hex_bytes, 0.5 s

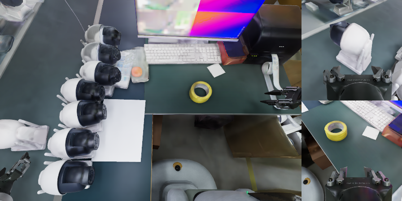R 502 623 267, -47 81 37, 62 0 79, 46. L -488 598 8, -43 69 59, 78 -4 62, 84. Camera 749, 0 93 38, 100 0 0

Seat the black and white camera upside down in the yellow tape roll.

8008008008008008008B76C571C90B411BF3A482F0
